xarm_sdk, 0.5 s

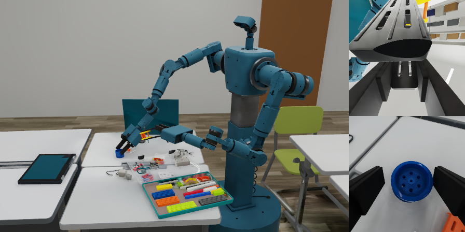R 734 -108 43, 73 10 -67, 14 -99 0, 59. L 578 148 257, 51 -86 6, 85 52 13, 24. Camera 1036 1614 876, -32 -88 -34, -94 34 0
right.set_servo_cartesian([734.5, -108.0, 42.7, 179.9, -47.9, 8.3])
right.set_gripper_position(699)
left.set_servo_cartesian([577.6, 147.7, 256.8, 64.3, 81.8, 5.5])
left.set_gripper_position(279)

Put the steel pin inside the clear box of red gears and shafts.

right.set_servo_cartesian([702.3, -110.4, 87.3, 180.2, -47.9, 8.3])
right.set_gripper_position(317)
left.set_servo_cartesian([577.8, 148.2, 253.1, 64.6, 82.2, 5.8])
left.set_gripper_position(0)
